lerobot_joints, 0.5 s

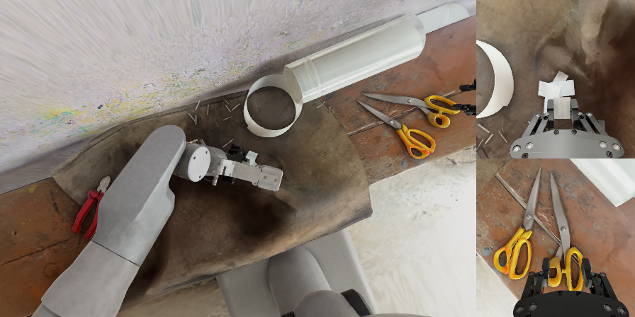R joints -13 62 -6 -65 16 0 56, 319 -506 124, 34 38 -86, 75 -67 0, 41. L joints -43 25 80 -69 11 -1 -58, 347 34 74, -15 -40 -91, -82 56 -12, 21. Camera 318 56 767, 7 -3 -100, -34 -94 0
{"right_j1.pos": -12.8, "right_j2.pos": 61.9, "right_j3.pos": -6.0, "right_j4.pos": -64.7, "right_j5.pos": 15.9, "right_j6.pos": 0.4, "right_j7.pos": 56.2, "right_grip.pos": 59, "left_j1.pos": -42.8, "left_j2.pos": 25.3, "left_j3.pos": 79.5, "left_j4.pos": -69.0, "left_j5.pos": 11.3, "left_j6.pos": -1.2, "left_j7.pos": -58.4, "left_grip.pos": 30}

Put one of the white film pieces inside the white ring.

{"right_j1.pos": -12.8, "right_j2.pos": 61.9, "right_j3.pos": -6.0, "right_j4.pos": -64.7, "right_j5.pos": 15.9, "right_j6.pos": 0.4, "right_j7.pos": 56.2, "right_grip.pos": 60, "left_j1.pos": -33.1, "left_j2.pos": 23.5, "left_j3.pos": 67.6, "left_j4.pos": -69.6, "left_j5.pos": 0.5, "left_j6.pos": 15.5, "left_j7.pos": -42.7, "left_grip.pos": 29}
